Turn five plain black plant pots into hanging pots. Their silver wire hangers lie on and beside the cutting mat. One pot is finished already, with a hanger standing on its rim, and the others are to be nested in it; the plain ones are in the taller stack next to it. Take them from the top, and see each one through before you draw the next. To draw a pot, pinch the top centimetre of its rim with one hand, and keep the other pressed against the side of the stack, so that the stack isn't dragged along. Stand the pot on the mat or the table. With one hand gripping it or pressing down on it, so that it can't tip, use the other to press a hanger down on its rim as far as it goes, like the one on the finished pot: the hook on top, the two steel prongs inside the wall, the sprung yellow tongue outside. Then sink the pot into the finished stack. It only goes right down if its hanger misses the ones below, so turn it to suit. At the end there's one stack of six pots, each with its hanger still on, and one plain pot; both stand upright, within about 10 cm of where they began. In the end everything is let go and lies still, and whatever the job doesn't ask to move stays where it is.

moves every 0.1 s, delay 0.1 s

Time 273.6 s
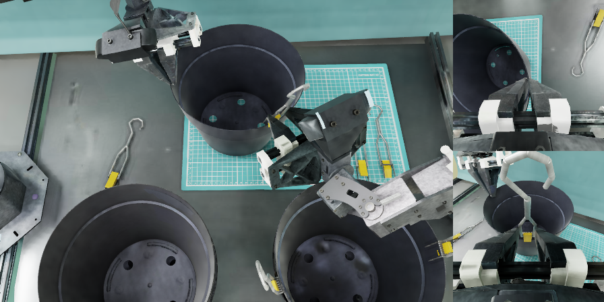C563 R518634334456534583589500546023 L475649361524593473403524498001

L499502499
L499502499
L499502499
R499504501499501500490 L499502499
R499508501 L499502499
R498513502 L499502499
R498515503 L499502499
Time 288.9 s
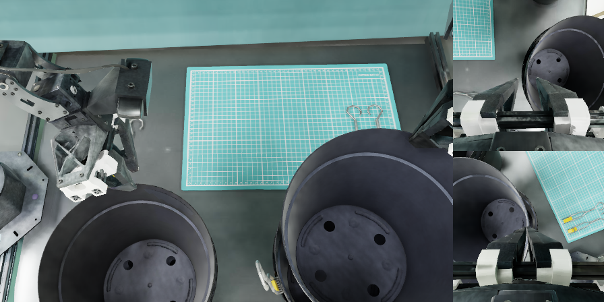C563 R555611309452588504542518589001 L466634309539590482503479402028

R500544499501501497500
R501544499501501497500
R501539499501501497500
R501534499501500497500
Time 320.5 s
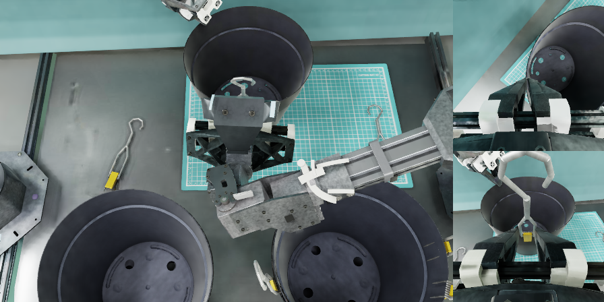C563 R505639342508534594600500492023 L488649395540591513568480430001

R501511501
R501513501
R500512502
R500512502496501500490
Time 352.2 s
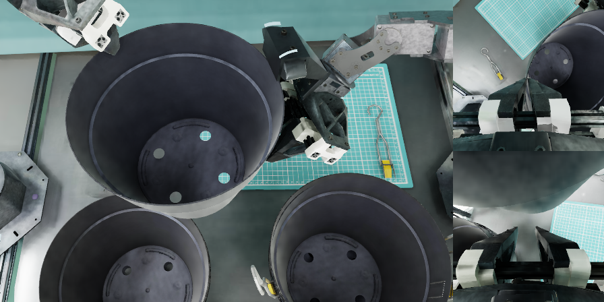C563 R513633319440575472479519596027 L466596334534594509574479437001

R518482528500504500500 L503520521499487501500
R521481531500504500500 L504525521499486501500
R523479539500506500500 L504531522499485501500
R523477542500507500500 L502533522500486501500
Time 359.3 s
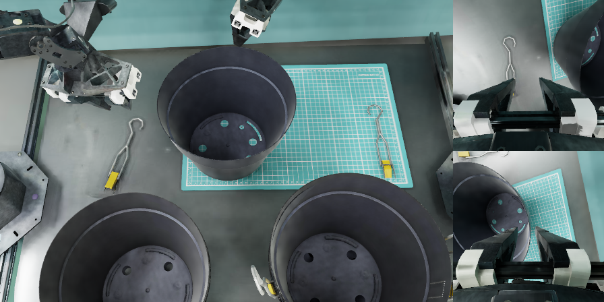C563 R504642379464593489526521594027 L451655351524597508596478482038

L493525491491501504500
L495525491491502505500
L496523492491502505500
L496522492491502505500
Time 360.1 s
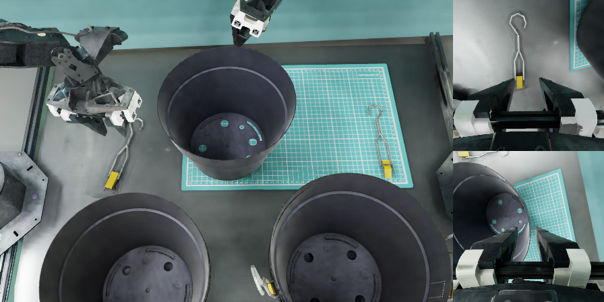C563 R504642379464593489526521594027 L446668346514598489597484481038

L497519493491502506500
L498517493491501506500
L498516493490501506500
L499515494490502506500
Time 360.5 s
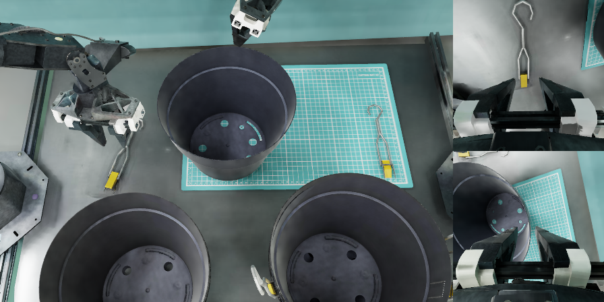C563 R504642379464593489526521594027 L444674343506598479597489480038

L501514495490502505500
L502513496490501505500
L503508498493500503500
L502507498493501504500
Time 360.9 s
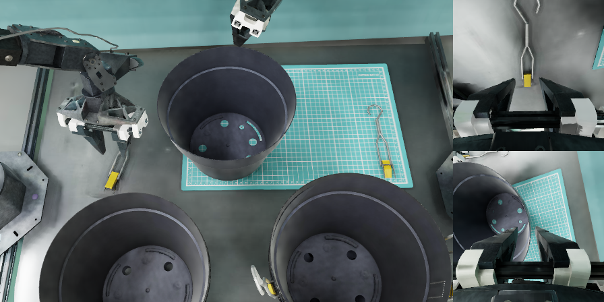C563 R504642379464593489526521594027 L443679341499595469598494479038

L503507497493502504500
L502507497493501504500
L502507497492501504500
L502507497491501505500
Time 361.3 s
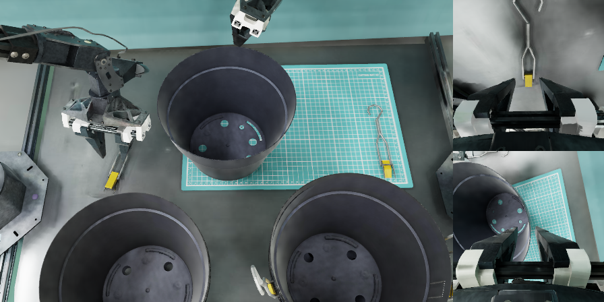C563 R504642379464593489526521594027 L443682340494592462597497477038

L503505498493501504500
L503504499494501503500
L503503498494501503500
L503502499496500502500
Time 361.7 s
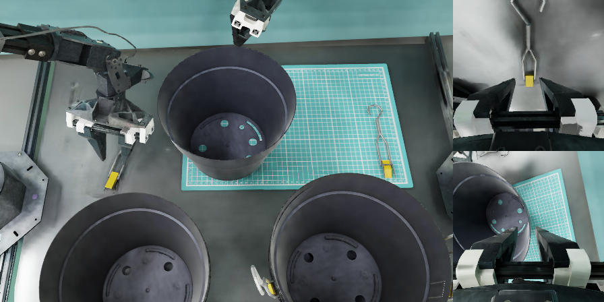C563 R504642379464593489526521594027 L443683340488588455597501476038

L503501500
L503501500
L503500500
L503500500
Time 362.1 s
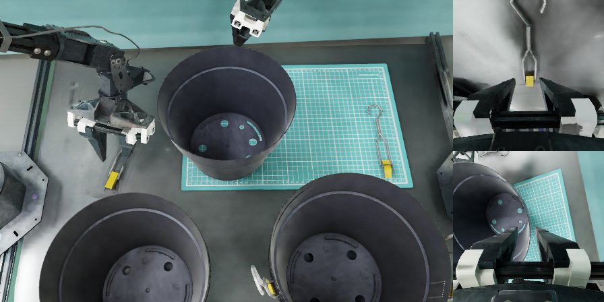C563 R504642379464593489526521594027 L443684339487587453597502476038

L502500500
hold
hold
hold
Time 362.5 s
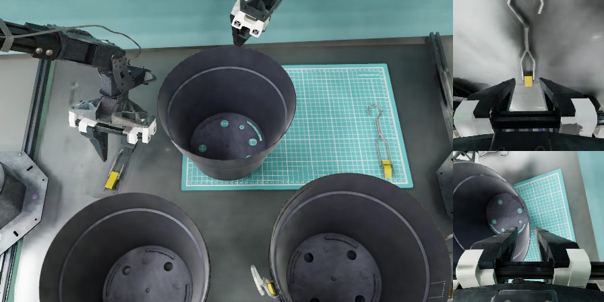C563 R504642379464593489526521594027 L443684339487587452597501476038

R501504499 L500504500
R502508499 L500507500
R503513498 L500509500
R503513497 L500510499
R503511497 L499509499
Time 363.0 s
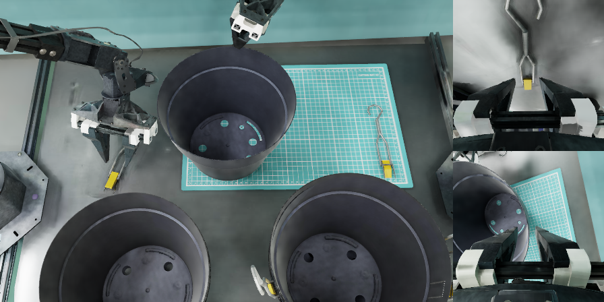C563 R504644379464593490527521594027 L444686340487587452597501476038

R503509496 L499508498
R503508496 L498508497
R502505496 L497506497
R502504496 L497505497
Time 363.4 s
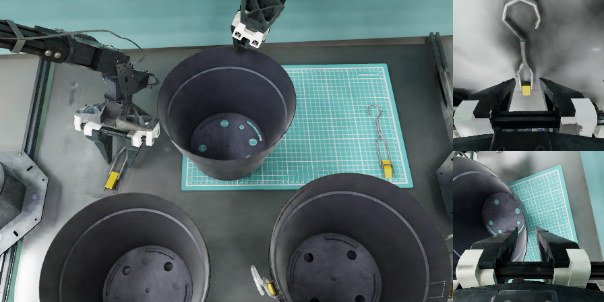C563 R505648379464593490527521594027 L444688340488587453597500476038

R502504495 L497505496
R501502495 L496504497
R501500496 L496503496
R501499495 L496502496
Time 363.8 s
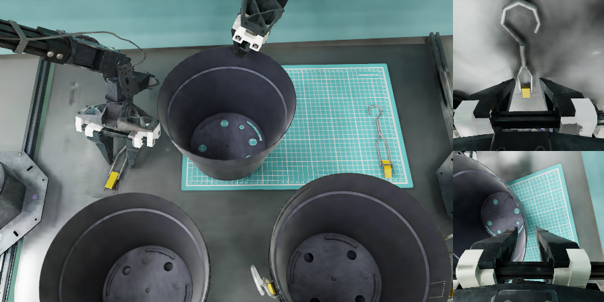C563 R505649379464593490527521594027 L445689340488587453597500476038

R502499496 L496502497
R501498496 L496502497
R501498496 L496501497
R501497496 L497501497
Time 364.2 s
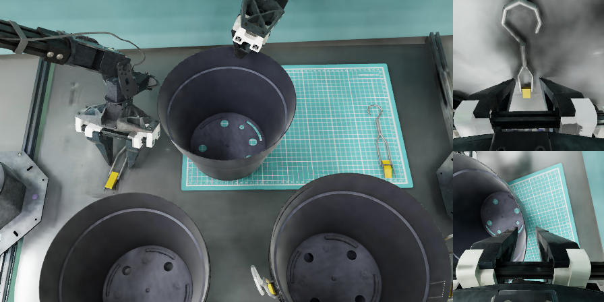C563 R505650378464593490527521594027 L444689340488587453597501476038

R501498498 L498501498
hold
hold
hold
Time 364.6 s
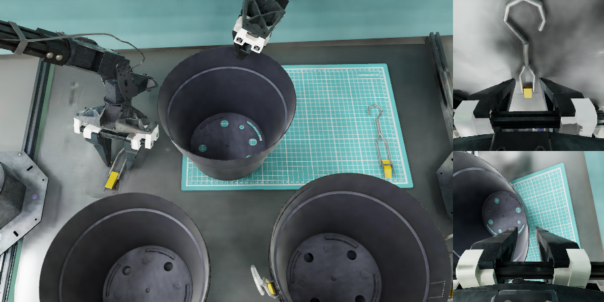C563 R505649377464593489526521594027 L443690340487587452597501476038

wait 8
R500500501501500501473 L500500500499500500462
R499500500501500501473 L500499500500501499462
R500500500500500501486 L501500500500500500477
L501500500500500500478
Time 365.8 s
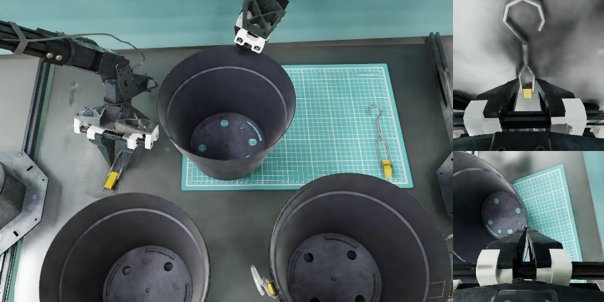C563 R505649378463592490526520594001 L443690339487587452597501476023

L501500500500500500478
L500500500500500500478
L501494500501500499490
L501489500501500498490
L504479499505502494490
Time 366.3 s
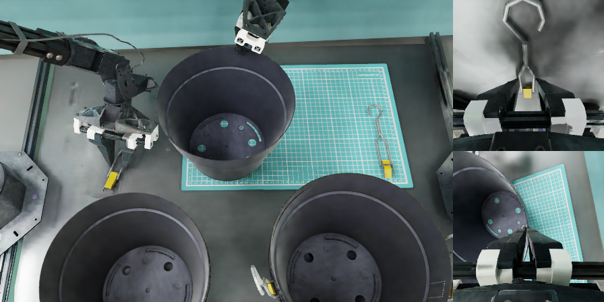C563 R505649377463592490526521594001 L443689339487587452597501476023

L506471499508502490490
L508466498512503486490
L510464497514504484490
L511464497516504483490
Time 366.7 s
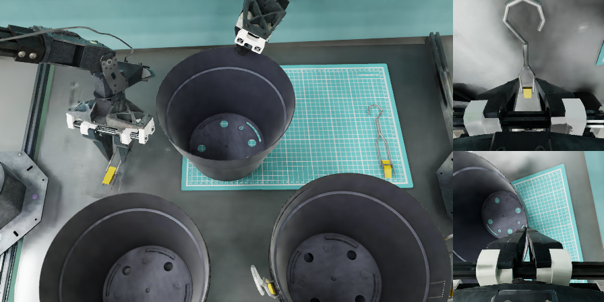C563 R505649377463592490526521594001 L445682339495591458596494473023

L511465497516504482490
L511466498517504482490
L511466498517504482490
L510468498516504483490
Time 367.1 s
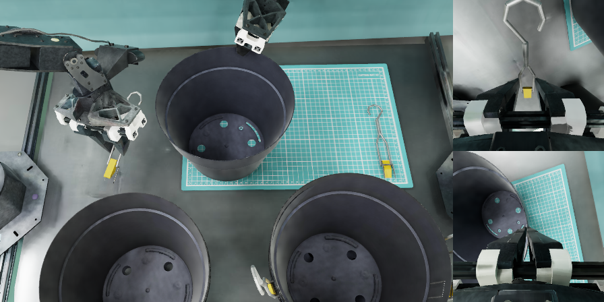C563 R505649377463592489526521594001 L449668338514597478591478465023

L510470498515504484490
L511471500516504484490
L511470499517504484490
L512470500518504483490
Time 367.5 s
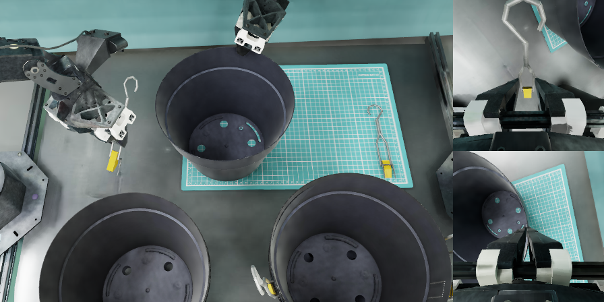C563 R505649377463592489526521594001 L452658337532595495585469457023

L512471500518505483490
L511472501517505484490
L511473501517504484490
L511475501517504485490
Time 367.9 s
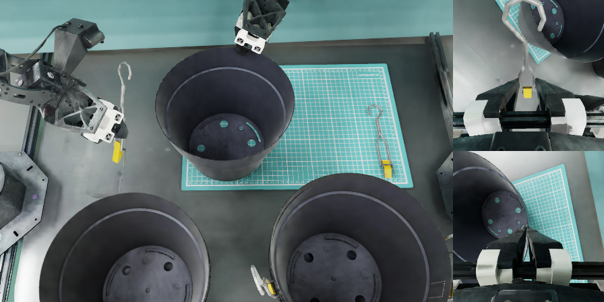C563 R505649377463592489526521594001 L454650336547588510577464448023

L512474501518505484490
L513474501520505484490
L513475501520505485490
L513477500520506486490
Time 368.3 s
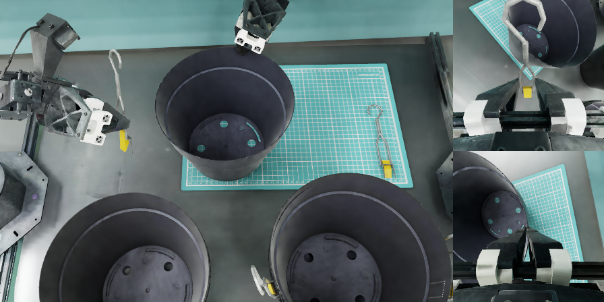C563 R505649377463592489526521594001 L457642337562574525569462439023

L512479501520506487490
L512480502521506487490
L512481500522506488490
L513483500523507488490
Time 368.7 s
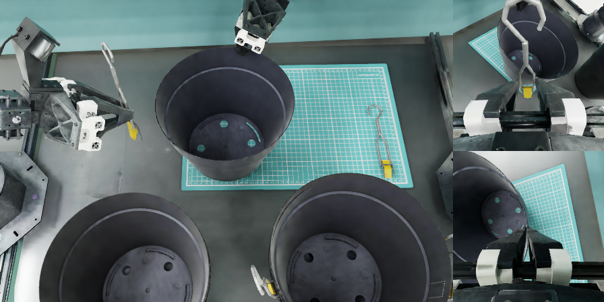C563 R505649377463592489526521594001 L461635338575554537560467427023

L513485499523508489490
L510490499517506494490
L510493499516506496490
L511495499517506496490
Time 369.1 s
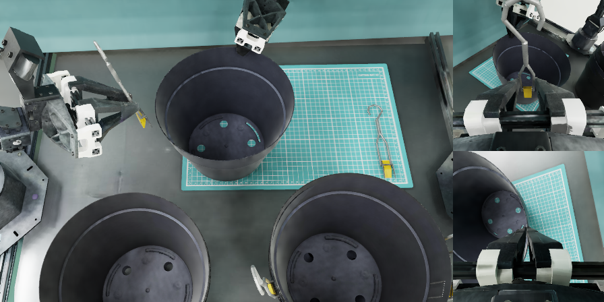C563 R505649377463592489526521594001 L464631338583536543552476418023

L509497500515506497490
L510498499515507499490
L510500500516507500490
L509501501513505500490
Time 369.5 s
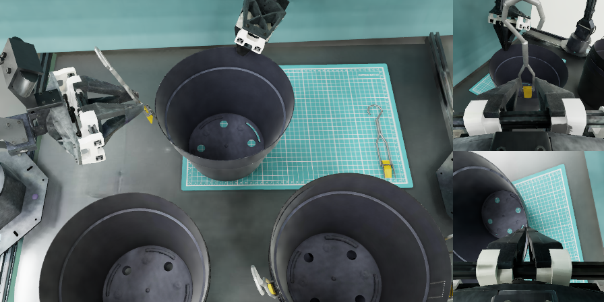C563 R505649377463592489526521594001 L466630338587526541546486412023

L507502501511505501490
L507503500509505501490
L506502501506503501490
L504502501504501501490
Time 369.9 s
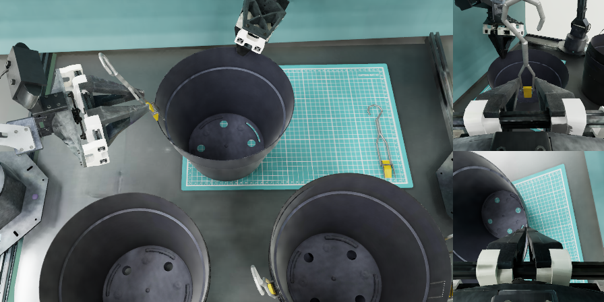C563 R505649377463592489526521594001 L468630338590520538539497408023

L503501501
L502502501
L502501501
L502501501
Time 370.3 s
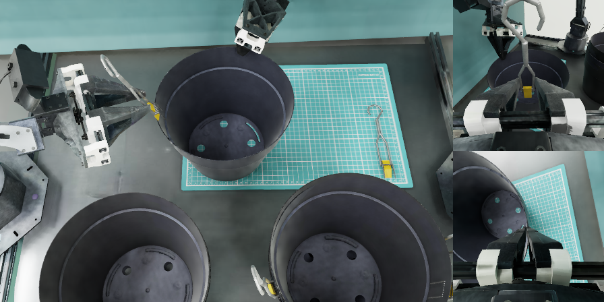C563 R505649377463592489526521594001 L468630338591519538539499408023

L502501501
hold
L501498501
L500498501
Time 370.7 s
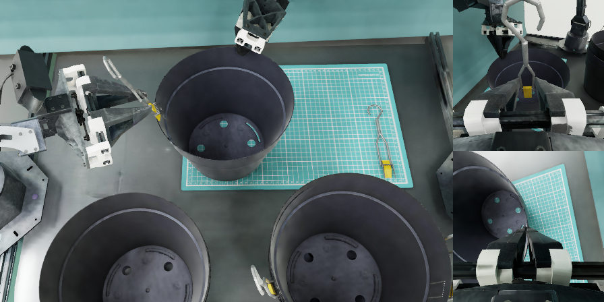C563 R505649377463592489526521594001 L469631338590520538539500408023

hold
hold
L501498499
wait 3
L500501500
L499503499
L499507499500501500490
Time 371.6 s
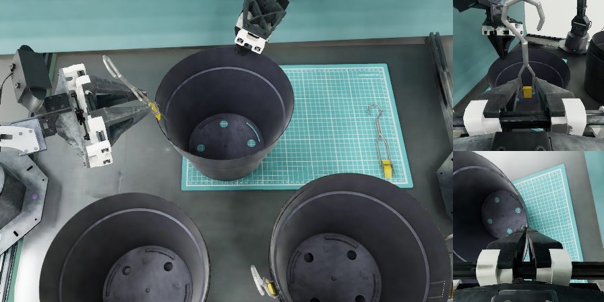C563 R505649377463592490526521594001 L469630338590519538539499408023

L498510499
L497514499
L497514500
L496514500500501501490
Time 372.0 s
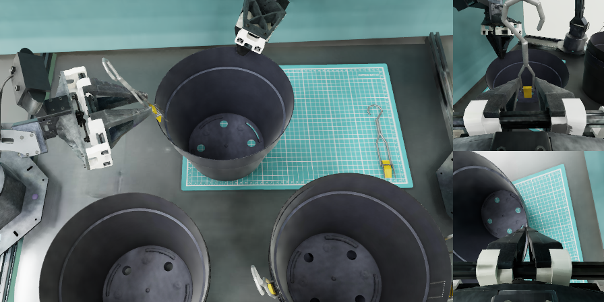C563 R505649377463592490526521594001 L469632338591518537538499408023

L497511500
L497508501
L497507501
L498507501
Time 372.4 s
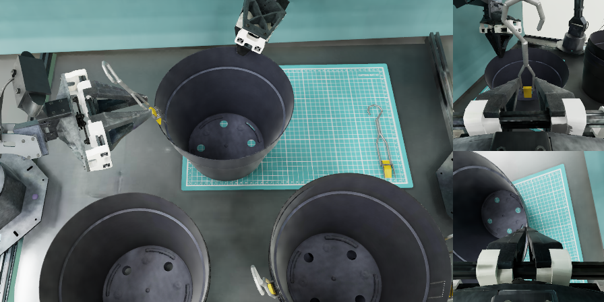C563 R505649377463592490526521594001 L468633338591518536537498407023

L498507501
L498507501
L498505501
L499503501
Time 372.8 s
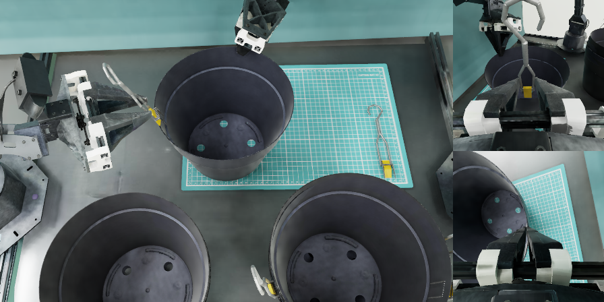C563 R505649377463592490526521594001 L468634338591519536537499407023

L499502501
hold
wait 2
L500503499
L499507499501499500490
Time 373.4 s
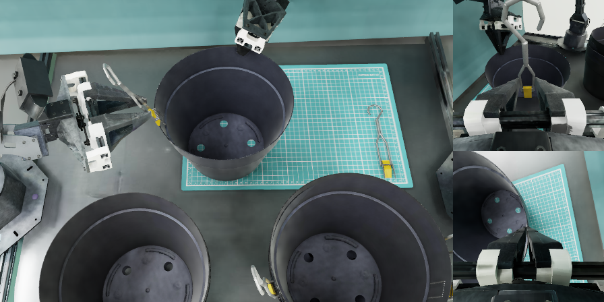C563 R505649377463592490526521594001 L468635338591519537538499407023

L500511500
L502512499
L502510499
L502510499
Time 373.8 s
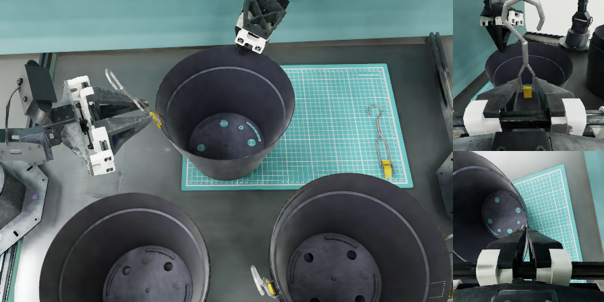C563 R505649377463592490525521595001 L468638338591519538539499408023

L501511499
L501512499
L501510500
L500509499499500502490
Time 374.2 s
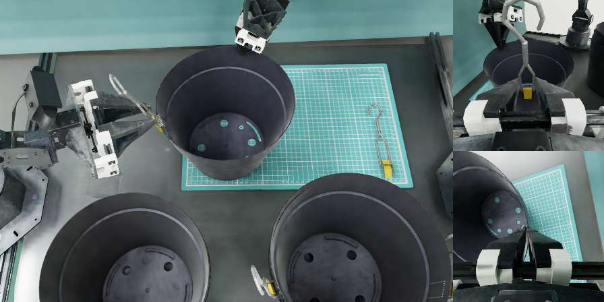C563 R505649377463592490525521595001 L469641338591518538539499408023

L500508500498500504490
L500507500498500505490
L501507500498500506490
L500506500498500505490
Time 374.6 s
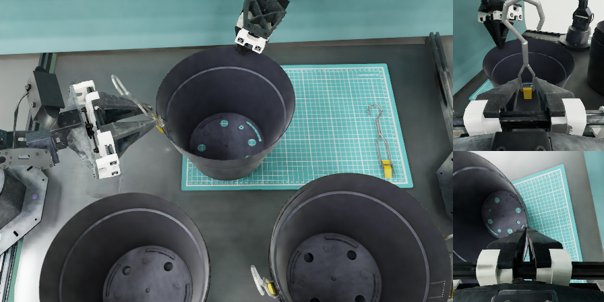C563 R505649377463592490525521595001 L469641338590519538539499408023

L500506500498500504490
L500506499499500503490
L500506500
L499506500
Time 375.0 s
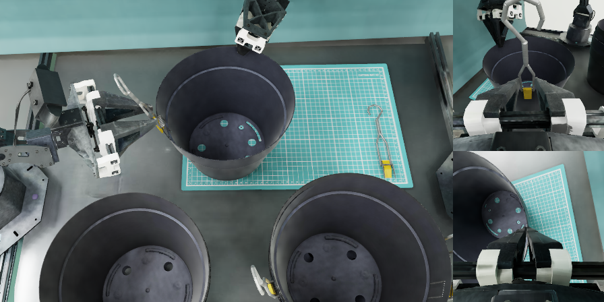C563 R505649377463592490525521594001 L469641339590521538539499408023

L499506500
L499506500
L499506500
L499506500
L499506500
L499506500
L499506500
L499506500
L499506500
L499506500
L499506500
L499506500
L499506500
L499506500499500502516
L499505500499500502516
L495502498499500502514
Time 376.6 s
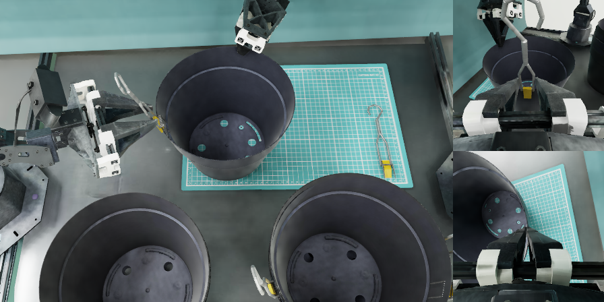C563 R505649377463592490526521594001 L469642338590523538539499408030

L492495497
R499497499 L487491491499501499491
R500495500 L483490485498501499490
R500482499 L484491480496502502494
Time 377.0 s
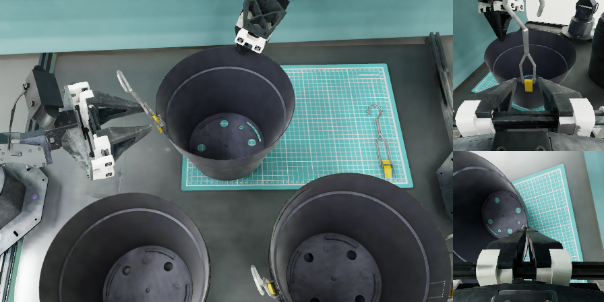C563 R505649377463592490526521594001 L465642337589526538540500408032

R500470499 L487493477494502504500
R502460494 L492495478492501505500
R504455489 L495494480492501505500
R505456487502500501500 L497491483493501504500
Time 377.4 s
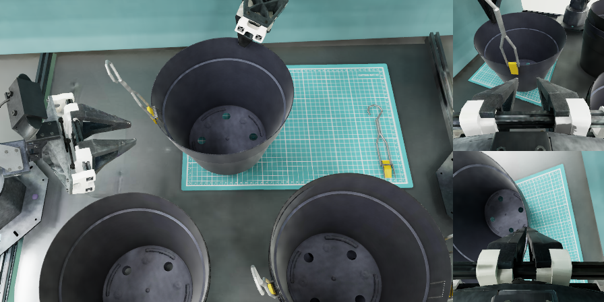C563 R506642377464593489527522594001 L461642330587535535538499407029

R506456483 L498490485493501503500
R508457480501500501500 L499491486493501504500
R508457480 L500491486494502504500
R508457480501500502500 L501490488495502503500
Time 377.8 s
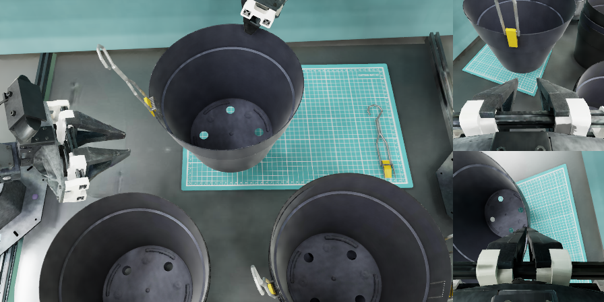C563 R508629372464593490528521594001 L459642326584544532537495407029

R509458480 L501490490496502501500
R509459480 L501491492497501501500
R509459480 L502490494
R510459479 L503490495
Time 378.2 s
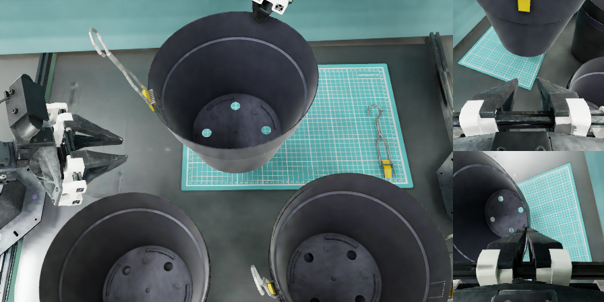C563 R511616365464593490529521593001 L458642324582549529537493408029

R511459478 L503490496499502497500
R508469484 L503491496500502497500
R507473484501497501500 L503491497
R508476486501497500500 L503492497
